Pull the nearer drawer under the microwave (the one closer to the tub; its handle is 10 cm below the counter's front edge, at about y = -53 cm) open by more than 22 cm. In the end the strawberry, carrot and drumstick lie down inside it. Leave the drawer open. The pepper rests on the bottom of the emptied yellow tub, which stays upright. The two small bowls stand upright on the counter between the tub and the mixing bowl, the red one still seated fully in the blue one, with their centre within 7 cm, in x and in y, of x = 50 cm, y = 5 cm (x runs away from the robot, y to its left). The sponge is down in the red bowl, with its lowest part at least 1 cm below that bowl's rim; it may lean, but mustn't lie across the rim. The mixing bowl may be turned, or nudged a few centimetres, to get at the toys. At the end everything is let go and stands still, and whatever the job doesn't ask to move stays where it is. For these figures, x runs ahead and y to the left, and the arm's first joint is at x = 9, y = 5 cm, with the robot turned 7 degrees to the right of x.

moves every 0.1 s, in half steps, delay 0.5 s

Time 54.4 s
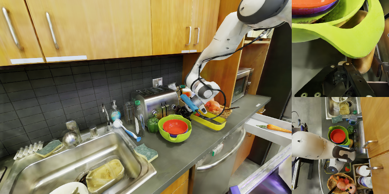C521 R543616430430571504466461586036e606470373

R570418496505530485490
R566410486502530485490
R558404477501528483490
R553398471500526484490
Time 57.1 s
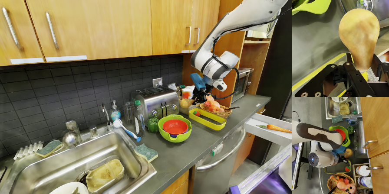C521 R574583434466587536497461592035e616448340

R524498493494492501490
R554498489492484502490
R580498485488478503490
R595496480487476505490
R599492478487476505490
R569490480490482506490
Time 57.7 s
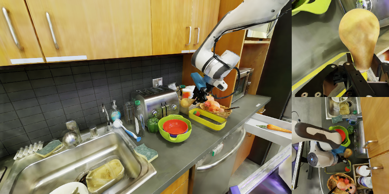C521 R574582433466587536497460592035e617448339

R565490480491480505490
R567492479491476505490
R578494479489472504490
R567494483491476505490
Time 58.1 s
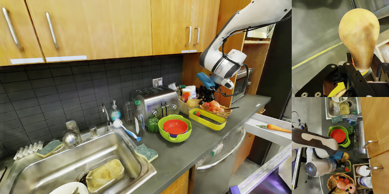C521 R586583433465589529488465593035e621447337

R573494486491476505490
R574492488493472504490
R584492489491470505490
R568490497494476506490
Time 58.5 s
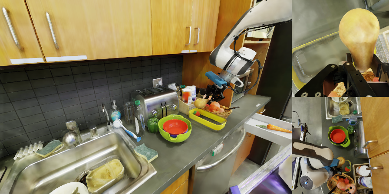C521 R597583431462590522481469593035e626446334

R572490499494476506490
R576492499493472504490
R589496496490470503490
R574500503491476505490
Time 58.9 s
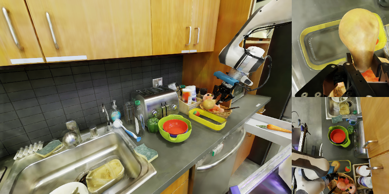C521 R609583428460591513472474592035e629446333

R579504504490476503490
R584510504490472503490
R595512504488468503490
R580512506490474503490
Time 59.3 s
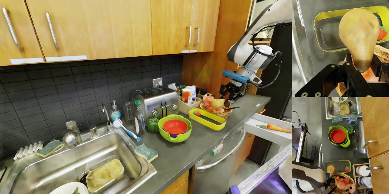C521 R620581425458591506463477590034e632446333

R584514508489474504490
R587514506489472504490
R598516504488470503490
R583514506490474503490
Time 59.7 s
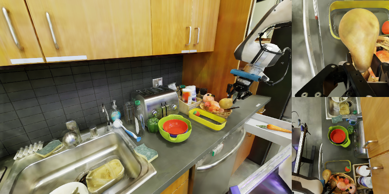C521 R631581424458591499455480587034e634446336

R586518507489474504490
R590520507489472504490
R601522505486468504490
R584520508489474504490
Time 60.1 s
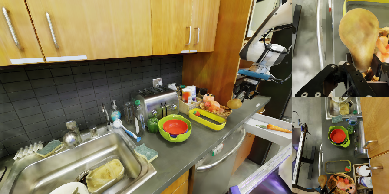C521 R642581423458590490446484583034e636448342

R587522509489474504490
R591526508489472504490
R602528507486468504490
R584524508489474504490
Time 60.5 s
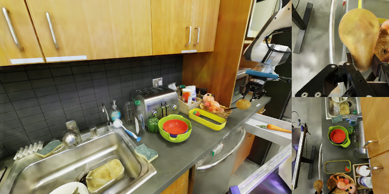C521 R654583422459590482438487577034e638451349

R587528509487474505490
R590530509487472505490
R601534509487468505490
R583530511489474504490
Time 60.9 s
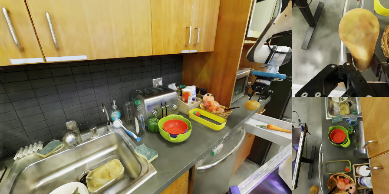C521 R665585422462589475431490571034e641455356

R586534512487474505490
R589538512487472505490
R599540513485468506490
R582536512487474505490
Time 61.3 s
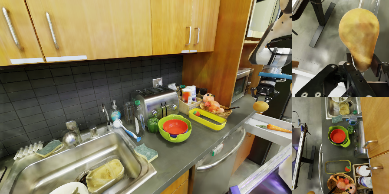C521 R677587422464587467424493564034e644460364

R584540513487474505490
R587542513487472505490
R596544513485470506490
R577536512488474507490
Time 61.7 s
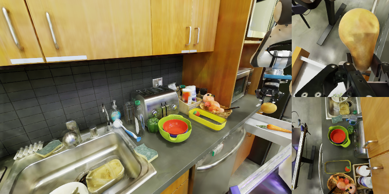C521 R688591423468586460418496556034e648467371

R580544513488474507490
R583548514486472508490
R592554513485468506490
R573548513488474507490
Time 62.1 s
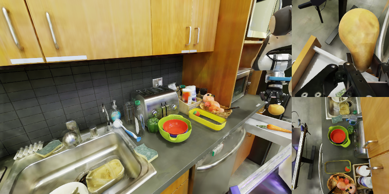C521 R700595423473584453412499548034e652475378

R563564511488476507490
R556576511489478509490
R556586511489480509490
R543600509491484508490
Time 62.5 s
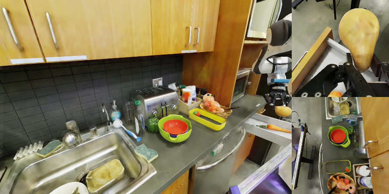C521 R711599424478582446408501539034e657485383

R532610507493488509490
R520610507495490508490
R513612506497490507490
R508612509500492507490
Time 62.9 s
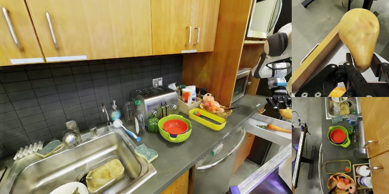C521 R720606425483579442405502531034e661496387

R506608510501492506490
R507588512501494506490
R506580510501494506490
R504572511503496505490
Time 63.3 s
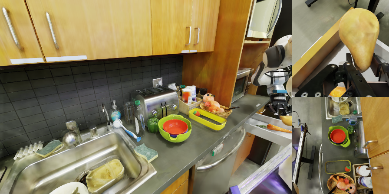C521 R724619425484577439404503528034e665508389

R502566511503496505490
R499562510503498505490
R499558510503498505490
R498554508
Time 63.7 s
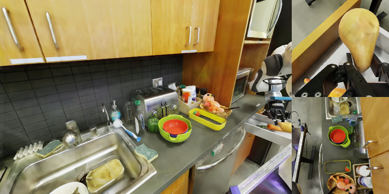C521 R725631425485576437404503526034e667518390

R498550508
R495548508
R494546506
R491544505
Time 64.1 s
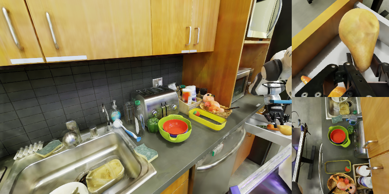C521 R725637425486577437403502525034e668524390

R491538505
R491534505
R490528503
R490526503
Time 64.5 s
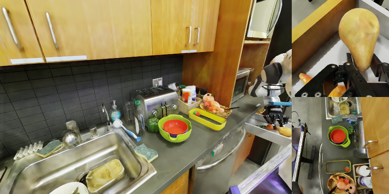C521 R726640425486577438403502525034e669528389

R489524502
R489524502
R488524500501500506490
R487524501501500506490
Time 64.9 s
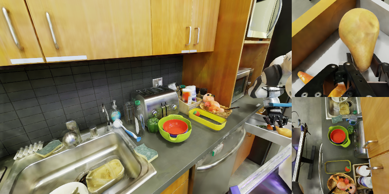C521 R726643426486577438403502524034e670530389

R487524501500500507490
R487524501500500507490
R488524500
R487524498499502505490
R487522498499502505490
R486522497500502507490
R486522497500500507490
R486520497500500507490
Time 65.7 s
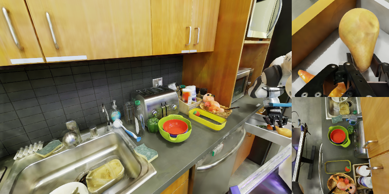C521 R727643426487577438403502524034e670531389

R485520498500500507490
R485520498500500507490
R485522498500500507490
R486524497500500507490
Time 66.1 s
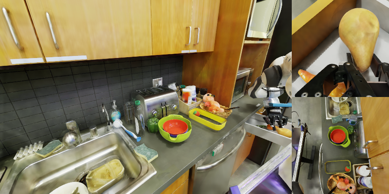C521 R727643426487577438403503524034e670531389

R489520497499500505527
R492516498499500505527
R493484500500500504527
R493454500500500504519
R492410498499500505510
R489370493499500505500
R480344486497500507500
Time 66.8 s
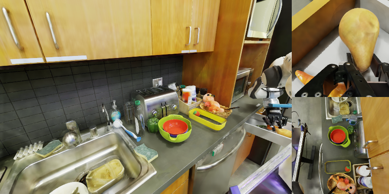C521 R726644426486577438403502524038e670531389

R472332480497498507500
R443338471501498506500
R417352463509498507500
R385376455516500504500
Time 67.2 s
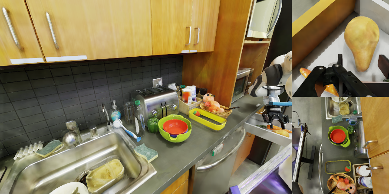C521 R727639428486578439403502525061e670527389

R363398449524504502500
R384436446518504503500
R382460431515506505500
R390478433517508506500
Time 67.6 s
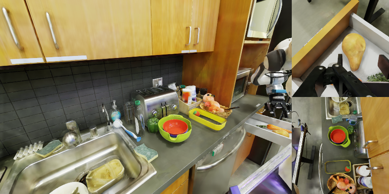C521 R725616430485579441404502527061e666509388

R395476449521510504500
R417476463518508503500
R415466471520508502500
R412462478523508500500
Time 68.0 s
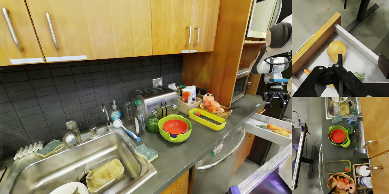C521 R712599430486585449404500527061e657484382

R403458479525510499500
R420466480521508499500
R416466480522508501500
R411468483522508501500
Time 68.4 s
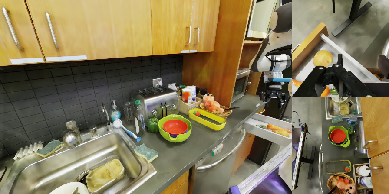C521 R700596424484588455405497530061e650471374

R402468484524510502500
R419474485522508501500
R416474487522508501500
R412474490523508500500
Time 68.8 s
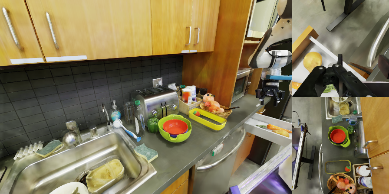C521 R690591422484591463405496532061e645461365

R402474491526510501500
R418478491522508501500
R416478492522508501500
R413480494522508501500
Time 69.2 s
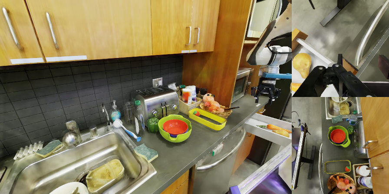C521 R679586421483594471406494534061e641455356

R403480497524510502500
R421484496520508502500
R419486497522508501500
R416486499523508500500
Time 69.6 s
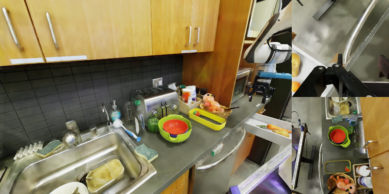C521 R667583421484597480407491536061e638450346

R403488502523510500500
R422490498519508500500
R421492501520508502500
R419494504522508501500
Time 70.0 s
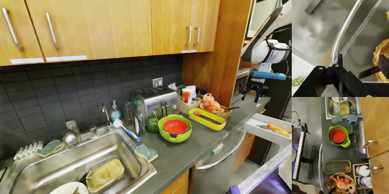C521 R656581422484598489408489537061e635447337

R409496508524508502500
R427496502519506500500
R425498503517506501500
R422498507520508502500
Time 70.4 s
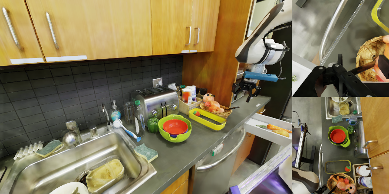C521 R644580423485599499409486539061e633445331

R411500511522510501500
R429500505517508501500
R426502505517508501500
R426502509519508500500
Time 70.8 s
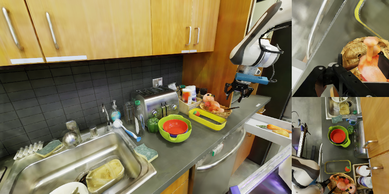C521 R632580425485599508410483540061e631445327

R417504513522508501500
R434504507516506500500
R432516510516506500500
R431524518519508500500
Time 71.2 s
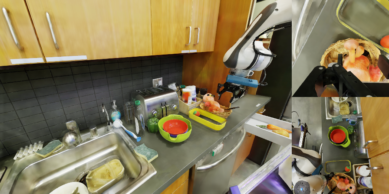C521 R620580427486598517411480541061e629445325

R427532522521510499500
R439534518516508500500
R455542518513506499500
R475546520512506497500
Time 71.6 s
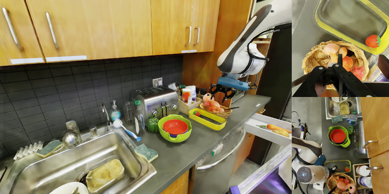C521 R608580428487595527412476541061e627445326

R486546523511506498500
R491546520510504497500
R490540518508504498500
R491534520507500496500
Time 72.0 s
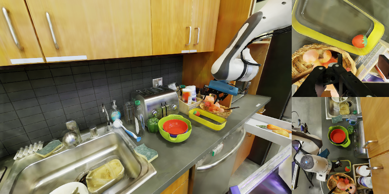C521 R597582431488592537413472542061e624445331

R495528524507500496500
R501526525506500494500
R500526523505502497500
R499526522504500495500
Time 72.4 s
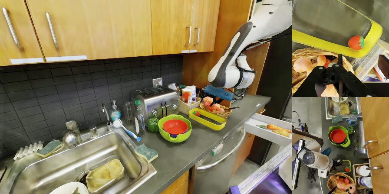C521 R594587432489590542415469543061e621447339

R502522520
R502516515
R505512513
R507510512
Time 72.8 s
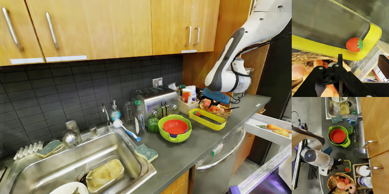C521 R592590433489589545415468543061e619449344

R510508513
R510508513
R509508511
R509508511
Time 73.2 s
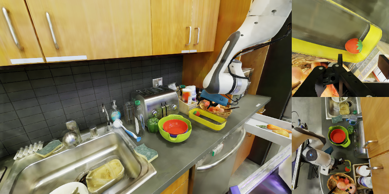C521 R591592434490588546416468543061e617450347

R506528518507498489500
R501548525514496480500
R495574535517494474500
R493596544518494468500
R501602553512496474500
R511596557508496479500
R518580557505498485500
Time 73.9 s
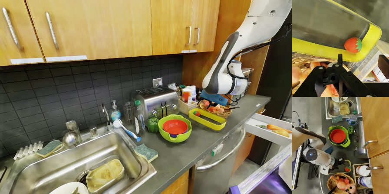C521 R591592435491588547415468543061e615452348

R520562553503498489489
R517548548502496492489e475548543
R515538540503496493492e477538532
R515532533503496493500
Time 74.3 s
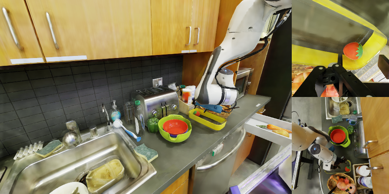C521 R588601438498585553412473539061e606459359

R510530524501498495500
R505528520
R505528520
R506528522
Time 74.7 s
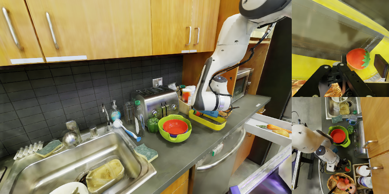C521 R589610443500584554412475539050e601467367

R509524518
R509520515
R510516513
R509512511
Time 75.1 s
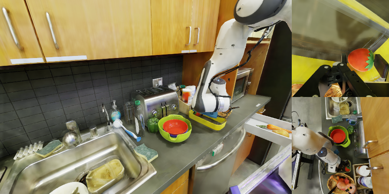C521 R589612446501584554411476539050e600470370

R511512510
R510510508
R507508508
R506508506
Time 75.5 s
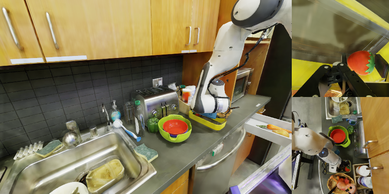C521 R589614447501584554411476539050e599471371

R506506506
R506506506
R506506506
R506506506
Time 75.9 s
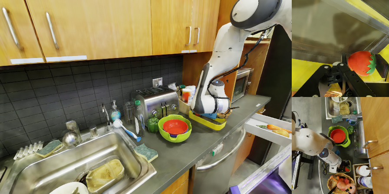C521 R589615448501584554411476539050e599472372

R506506506
R505506504
R504504502
hold
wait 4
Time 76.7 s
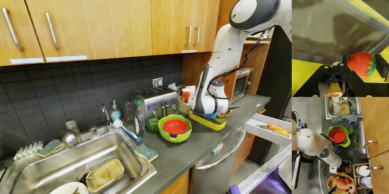C521 R590616448502584554411477538050e599473372

R500500500500500500460
R500500500500500500460
R500500500500500500460
R499500498500500500460
R499500498500500500460
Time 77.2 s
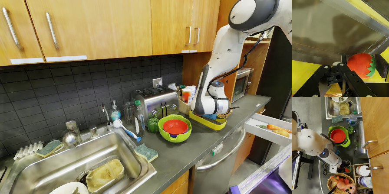C521 R590616448502584555410477538050e598473372

R499500498500500500460
hold
hold
hold
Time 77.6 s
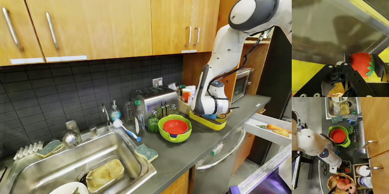C521 R590616448502584555410477538040e598473372

hold
R497474490491496505490
R493448481485494509490
R489410469475490513490
R489374458470486516490
R489340443471478517490
R498368445478480513490
R502362433480476510490
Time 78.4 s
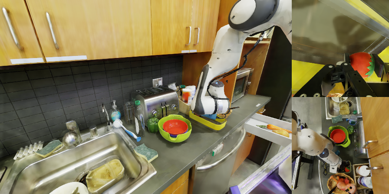C521 R589615449501584555410477538040e599472371

R506408440484480505490
R504442449488484503490
R507470461493488500490
R508488470495492499490
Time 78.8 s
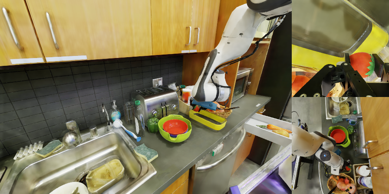C521 R586602448493589545411474537040e607461362

R505496474495492499490
R504494479496492500490
R503492482496494500490
R504492484496494500490
